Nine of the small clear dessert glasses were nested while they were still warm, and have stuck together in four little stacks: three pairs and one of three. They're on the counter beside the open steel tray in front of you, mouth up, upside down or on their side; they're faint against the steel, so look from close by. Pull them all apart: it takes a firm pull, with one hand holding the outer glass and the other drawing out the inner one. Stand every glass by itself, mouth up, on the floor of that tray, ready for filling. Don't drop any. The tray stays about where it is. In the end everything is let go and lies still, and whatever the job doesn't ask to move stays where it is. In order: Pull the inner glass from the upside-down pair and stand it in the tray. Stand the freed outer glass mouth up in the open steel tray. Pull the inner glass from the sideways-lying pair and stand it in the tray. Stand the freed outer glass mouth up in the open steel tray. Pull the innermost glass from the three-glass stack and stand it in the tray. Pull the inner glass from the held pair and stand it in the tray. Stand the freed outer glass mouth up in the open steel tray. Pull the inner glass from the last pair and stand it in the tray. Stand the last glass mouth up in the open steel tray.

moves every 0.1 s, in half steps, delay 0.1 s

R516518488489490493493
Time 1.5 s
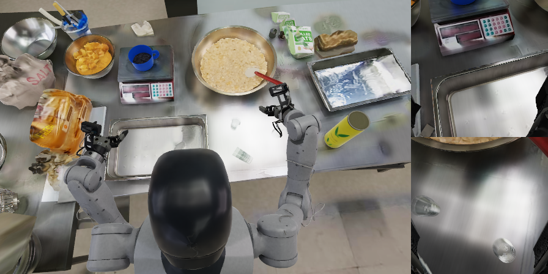C569 R572741386475561575595500532121e588747275 L401730355522526594597502477121e419759239

R529538475479482487493
R543544475476482483489e565454494
R541544475476480483493e569446493
R550546472474480479490
R548544472474480481493
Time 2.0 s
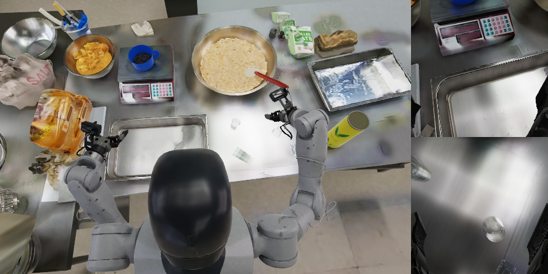C569 R580752379472578555586496550106e599738275 L401730355522526594597502477121e419759239

R542542473476480483489e546444504
R544542473476480483492e552432501
R534526484483490488500
R532520488487492490493
R524524483485486490493e519462506
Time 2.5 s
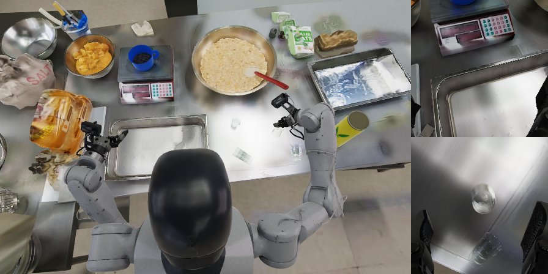C569 R587761373474589536577497563093e607727276 L401730355522526594597502477121e419759239

R527528481483488488500e521458507
R521514491491494491500
R515510494495496495494
R513512492493494495494
R513514492493494495500e511472505
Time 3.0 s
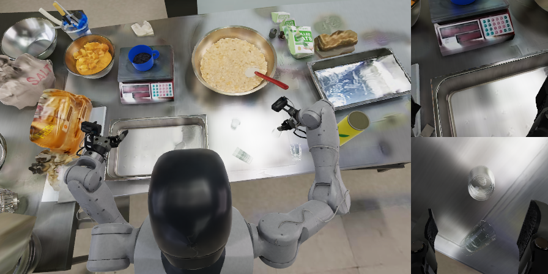C569 R592766370478594525572498569083e609722277 L401730355522526594597502477121e419759239

R513510494493494495500e512472503
R515508494493496495500
R513508494495496495500
R509510493495494495500
R505510495496496498500e508476503
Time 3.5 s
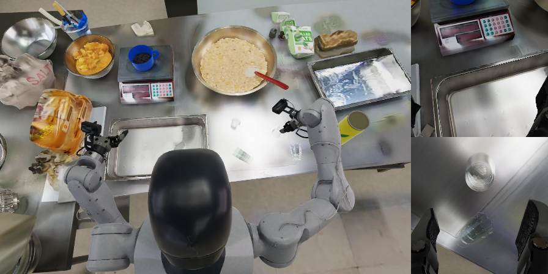C569 R595768368481596519568499573083e610717279 L401730355522526594597502477121e419759239

R502504498e508480501
R508500499
hold
hold
hold
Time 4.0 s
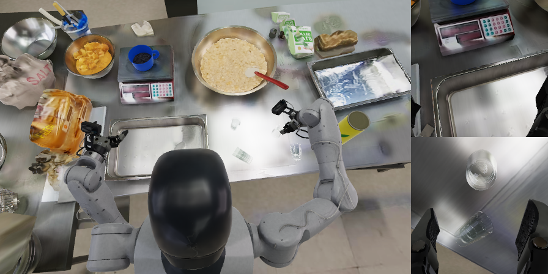C569 R595769368480596518568500573083e611716279 L401730355522526594597502477121e419759239

R497524506
R495548509
R487564508
R485566506e490504513
R483566508e490502515
R489562507
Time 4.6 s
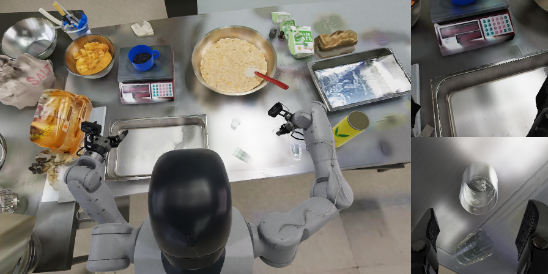C569 R593783370481596519568499573083e609718281 L401730355522526594597502477121e419759239

R489544507
R490532503
R494516499498498500460
R496508498498498500460
R498504500500498500460
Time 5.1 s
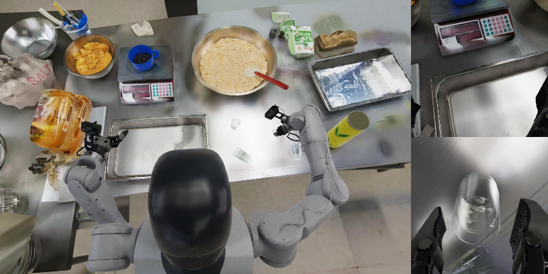C569 R592789372481596518568500573050e607720283 L401730355522526594597502477121e419759239

R498502500500500500460
R498502500500500500460
R498502500500500500460
R498502498500500500460
R498472498 L510500497500506500500
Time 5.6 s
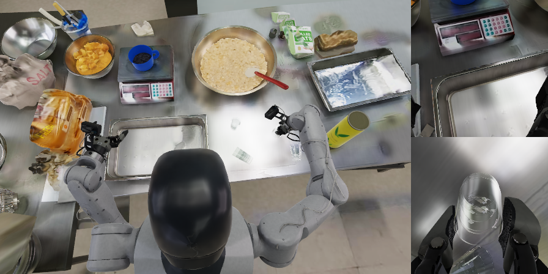C569 R592789372481596518568499573044e607719283 L401730355522526594597502477121e419759239

R498442498 L523500495500510500500
R501422504 L525504493498512502500
R501444508e514464502 L517504496498508502500
R501446506499502508490e509462507 L521502495498510500494
R504434499492504513490 L533504492498516500494
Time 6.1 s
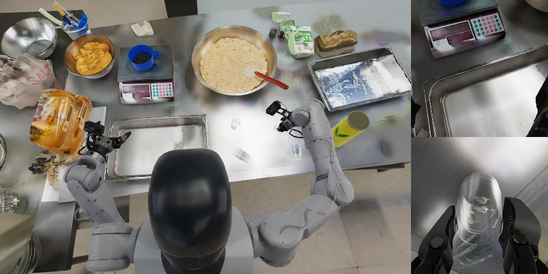C569 R590777371479596517568501573044e609715283 L406730354529526592595502469120e417759239

R505442505497504510490 L525504495500512502500
R501452506496506518490 L527506493498512502500
R498450502488508531490e493470523 L537504491498518500500
R492446503488512535490e495450526 L539504491498520502494e467492488
R486448500486512532490 L539506491498520502494e463490487
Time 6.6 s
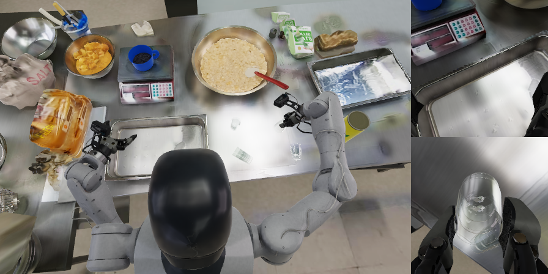C569 R589763371458590510569525567044e609707287 L416730352543527586589502454114e413758238

R475458491484510530490 L542506489498520502494
R465466488484510530490 L542506489498520502500
R450476482486510529490 L540506489498520502495
R446484479487510527490 L539504491498520502500
R436486476486508529490 L539502491498518502495e464486499
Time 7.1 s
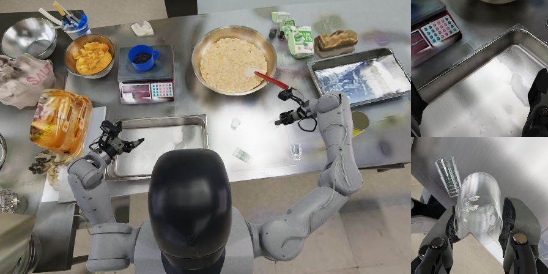C569 R577754367434575503564553556044e609699288 L426731349558529576579502439105e406756237

R437492474486508529490 L541502491498520502500e460484499
R435490474488508529490 L542506489498520502495
R437490474489508527490 L539506491498520500500
R437490474489506527490e512502483 L541502491500520500495
R435490474488506529490e510502483 L539502491500520502500e467484510
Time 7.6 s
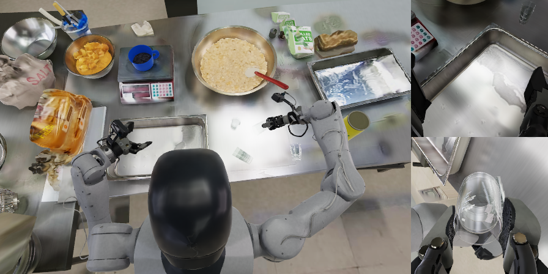C569 R562751361419558501553572545044e612702284 L436731347569530566568502427099e400753238

R437492472487508527490 L541500491498520502495e462480511
R437492472487508527490 L541502491498520502500
R437494470487508527490 L541502491498520502495
R437494472487508527490 L539502491498520502500
R435492472485506526490 L539502491500520502495
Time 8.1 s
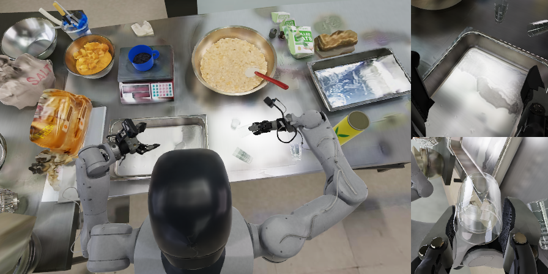C569 R543747355406534503533589532044e614704279 L448732344581531550552502415092e393749243

R435492472484506528490 L541502491500520502500e473480521
R435494472486508529490 L541502491498520502495e469478522
R435496470487508527490 L540502489498520502500
R435492470487506527490 L539502491500520502495
R435490470486506529490 L539502491500520502500
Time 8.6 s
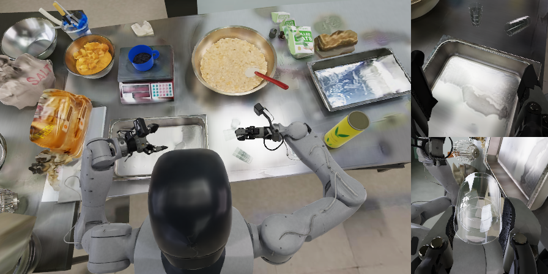C569 R527744349401511508512597519044e614708277 L458732342588533535536501407085e389746250

R433492471486506529490 L541500491498520502495
R431494469486506529490 L541500491498520502500e486480534
R431492469486506529490 L539502491500520500495e488480533
R431492469486506529490 L539502491500520502500
R435492472487506527490e486540500 L537502493498518502495
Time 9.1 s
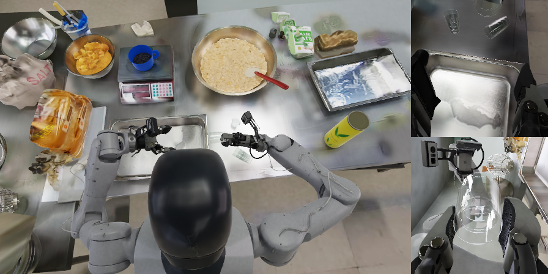C569 R512742344402489515490599510044e613712277 L468733339592534520521501402079e387743257

R445494475489504521490e486538498 L531500494500514500500
R456492480492504519490 L525500495500512500500
R475494489495502511490 L515500496500508500500e494488515
R479494489495500509490 L512498498500506500500
R479492493497502510490 L510502497500506502500
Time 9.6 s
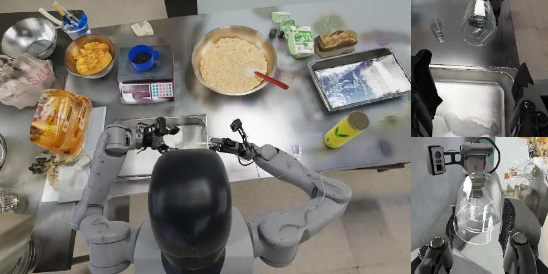C569 R502741340405476519476597503044e610719278 L474732338594534509510500400075e388741264

R477494491497502510490 L512500498
R481496492497502508490 L510500499500504500500
R483496492497502508490 L510500497500506500500
R485496492497502508490 L508500499
R485498492497500506490 L508500499500504500500e493488511
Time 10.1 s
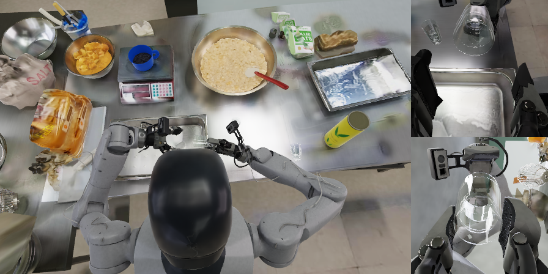C569 R497739338408469523469595501044e608722279 L477733337594534505505500400075e388740266

R485498492497500506490e493522493 L508500499500504500500e491486511
R491496495e495518491 L504502500
R496496498
hold
hold
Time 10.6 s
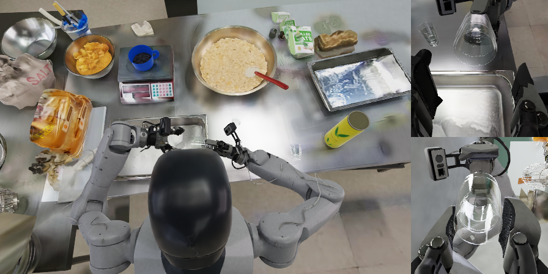C569 R496739337408467523467594500044e607724278 L478733337594534503504500400075e388739268

hold
L520510502
L540518503
L552518501
L552518501
L540514499
L529510498e503498506
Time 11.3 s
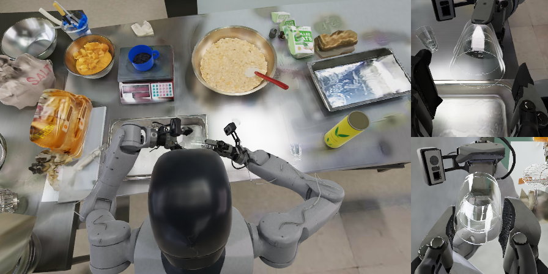C569 R495739337408467523466594500044e607724278 L488737338594535504504501400075e394742270

L512506500498500500460e491492505
L502504498498500502460
L500500500500500500460
L500500500500500500460
L500500500500500500460
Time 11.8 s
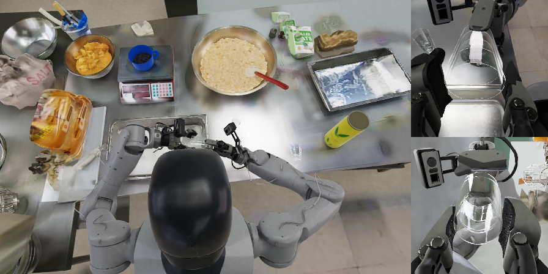C569 R495739337408467523466594500044e607725278 L490738338594534503504500400053e394742270

L500500500500500500460
L492496499
L484494498
L478492499
R503502504 L473492503
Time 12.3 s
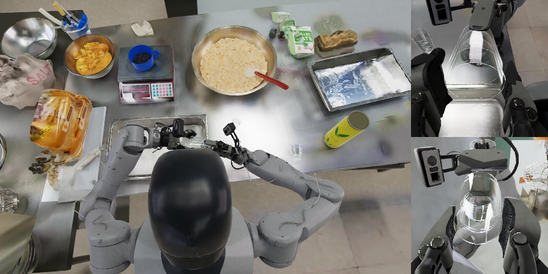C569 R495738336408467522466594500044e607725278 L489737337594534503503499400053e393741270

R507506507 L471492504e468476498
R509508511 L467490508e464472498
R512510514 L463490509
R513508512498504498460 L469488506
R507504505498502500460 L478490501
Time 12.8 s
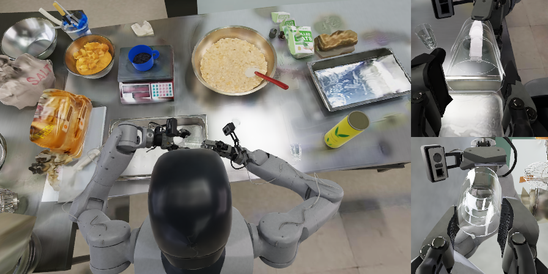C569 R495738337408467522466594500041e607725278 L483735337594534503504500400052e387737269

R504504502498502500460 L484492500
R502504502 L486492500
L486492498e478480497
R502504500 L486492498e478478497
R502504500 L486496498
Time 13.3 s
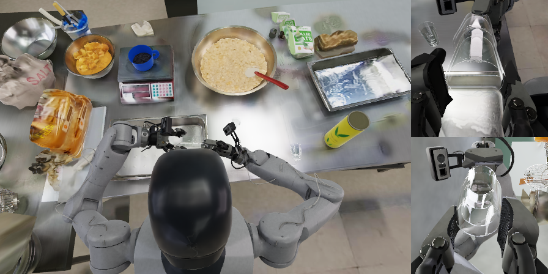C569 R495738337409467523466594499040e607725278 L478734337594534504504500400052e383734268

R502504500 L494496497
L498496500
hold
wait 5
L485514504500500514490
L471528508499500528490
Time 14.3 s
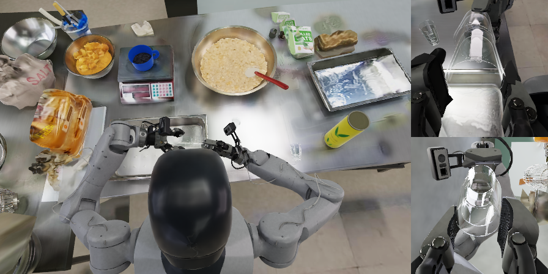C569 R495739337409467523466594499040e607725278 L477734337593536503504500400052e381732268

L466536514499500536490
L466542516499500538490
L466542516499500538490
L466542516499500540490
L468542516499500540490
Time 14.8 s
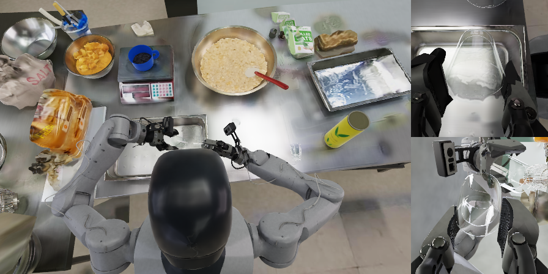C569 R495739337409467523466594499040e607725278 L468744340577564503504500400052e378723274

L468542516499500538490
L468542514497502538490e500454534
L468542514497502540490e501448536
L462542517499500542490
L464542516501500540490
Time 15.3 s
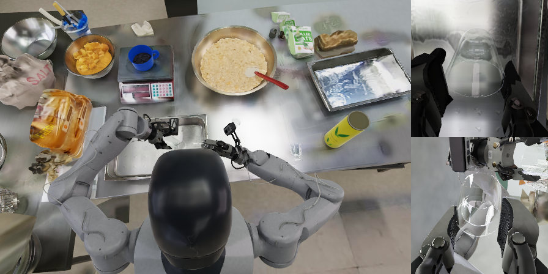C569 R495739337409467523466594499040e607725278 L459755344549587501504499400052e380714283

L468542514499500540490
L468542514499500540490e521466539
L472542515499502540490e523456541
L468542514499502542490
L474548511500500532490
